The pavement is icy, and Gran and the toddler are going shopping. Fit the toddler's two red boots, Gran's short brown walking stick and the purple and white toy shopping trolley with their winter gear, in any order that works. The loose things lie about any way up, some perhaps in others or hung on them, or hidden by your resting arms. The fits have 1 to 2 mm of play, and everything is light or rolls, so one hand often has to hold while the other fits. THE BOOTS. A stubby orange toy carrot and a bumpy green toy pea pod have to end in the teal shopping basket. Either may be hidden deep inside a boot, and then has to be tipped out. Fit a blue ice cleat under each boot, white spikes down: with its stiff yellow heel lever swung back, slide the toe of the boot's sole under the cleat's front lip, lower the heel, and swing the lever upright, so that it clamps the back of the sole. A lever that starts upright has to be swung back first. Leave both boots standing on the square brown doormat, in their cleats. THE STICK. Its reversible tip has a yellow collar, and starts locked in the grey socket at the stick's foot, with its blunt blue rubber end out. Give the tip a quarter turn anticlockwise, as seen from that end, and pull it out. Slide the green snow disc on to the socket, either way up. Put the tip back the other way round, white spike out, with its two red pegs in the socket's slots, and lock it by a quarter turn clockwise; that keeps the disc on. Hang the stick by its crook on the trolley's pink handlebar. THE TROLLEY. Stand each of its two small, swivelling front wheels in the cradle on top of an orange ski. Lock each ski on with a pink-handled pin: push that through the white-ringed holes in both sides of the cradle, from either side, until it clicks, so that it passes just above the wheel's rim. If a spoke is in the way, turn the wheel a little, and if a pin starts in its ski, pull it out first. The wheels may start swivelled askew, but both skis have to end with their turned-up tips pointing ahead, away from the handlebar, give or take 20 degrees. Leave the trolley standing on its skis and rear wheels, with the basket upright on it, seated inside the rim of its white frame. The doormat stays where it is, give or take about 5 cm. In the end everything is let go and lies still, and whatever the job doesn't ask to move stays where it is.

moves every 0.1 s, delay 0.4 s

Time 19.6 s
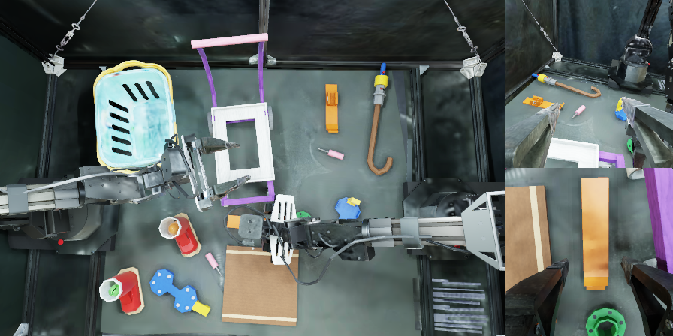C581 R508706246457590503507500600053 L499656278596501529529486405059

R494511500
R494511500
R495511500
R495509500
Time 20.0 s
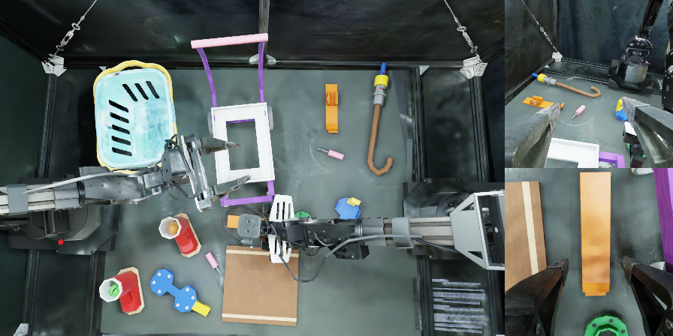C581 R507709246457590503507500600053 L499656278596501529529486405059

R496507500
R496505500
R497504499
R497504500
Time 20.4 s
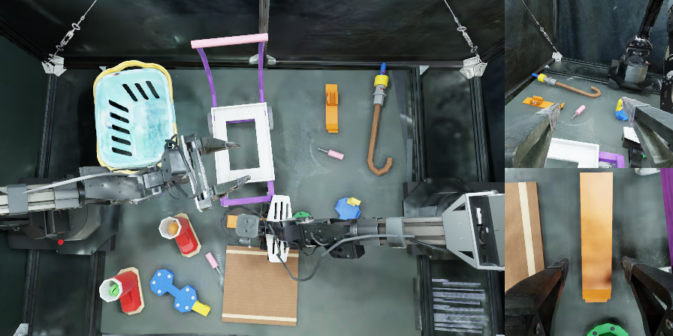C581 R506711246457590503507500600053 L499656278596501529529486405059

R499503500
R499502500
hold
hold
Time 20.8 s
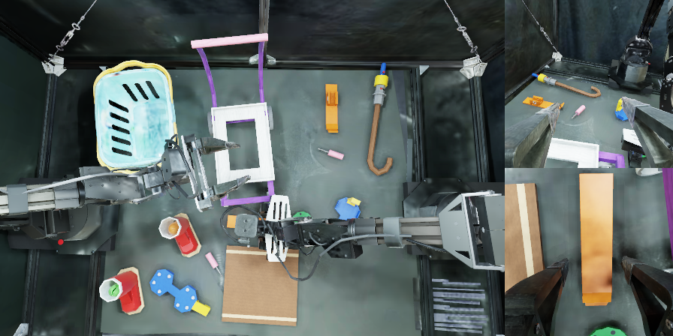C581 R506712246457590503507500600053 L499656278596501529529486405059

hold
hold
R500500500500500501460
R501500500500500500460
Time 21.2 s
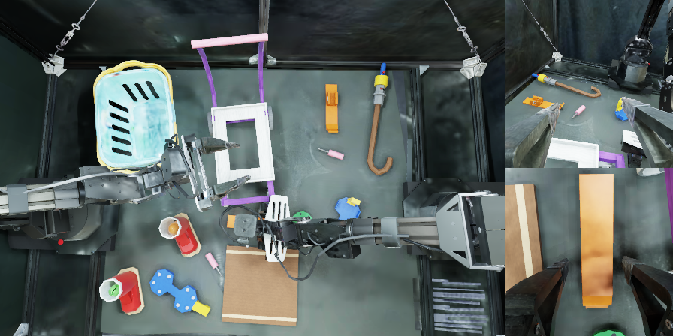C581 R505712246458591503508500600053 L499656278596501529529486405059

R501500500500500500461
R501500499500500500469
R502501500500500499469
R501500500500500500469
R502501499
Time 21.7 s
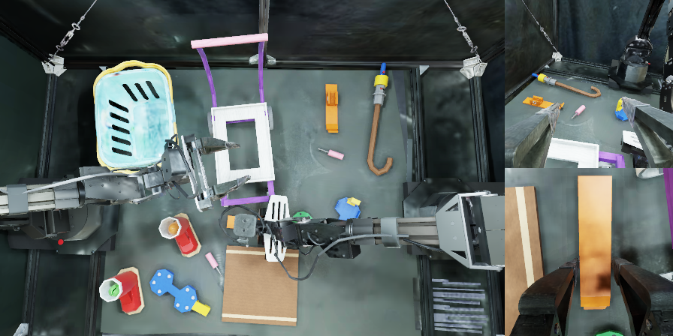C581 R505712246457590504508500600031 L499656278596501529529486405059

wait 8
R504486501502498498490 L505502493504502506500
R507471501504495497490 L510505485508505511500
R505472500504496498490 L510501487507504508500
R504477498506492499490 L510498485507506508500
R507484496510487497490 L511497482509507510500
R510487496512484495490 L511498478511509513500
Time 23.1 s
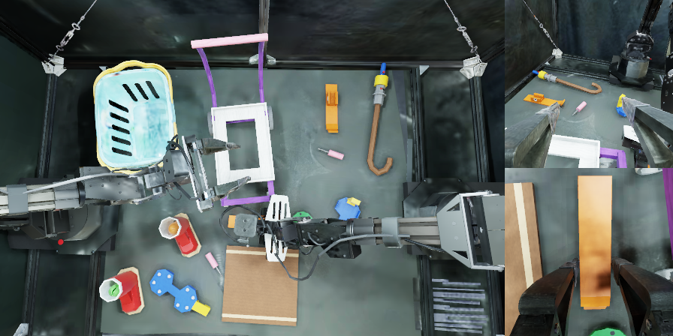C581 R508711247461592505506497600031 L500658276596507527527492404059

R511489496513482494490 L511497474512510513500
R512490499513483494490 L508496474511510512495
R512490500513483494490 L507494474511511511495
R512490502514483493490 L505494474510512511500
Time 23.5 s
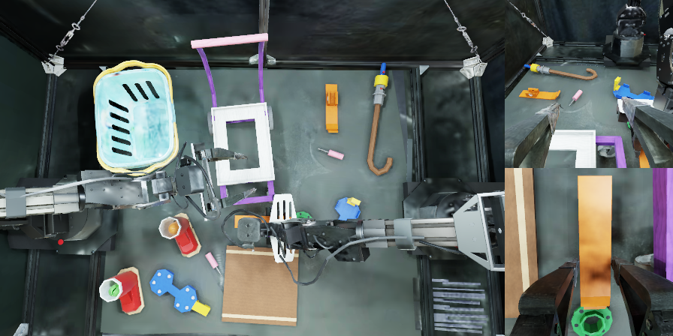C581 R512707247466593510494488599031 L503660270596518520519506402059

R513490502514483493490 L504493474510512511500
R512489503514484493490 L502493473511513510500
R512488504514484493490 L500492471510513509500
R511487505515484493490 L498491472510514509500
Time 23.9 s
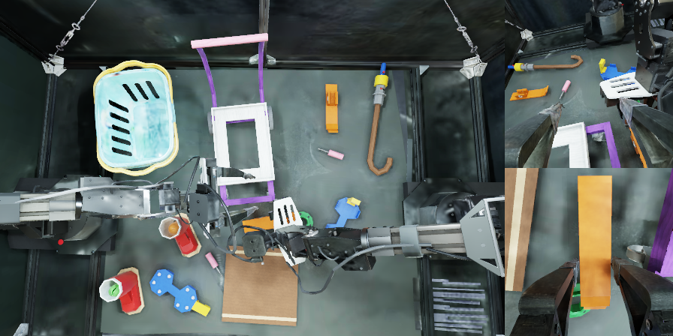C581 R517705249472594518473474593031 L505661261594533510503522402055

R511486506515485493490 L497490473511515509500
R510485507515485493490 L496489472510515508495
R509484507515485493490 L495489472508515507495
R509482507515485493490 L493488472508515507500
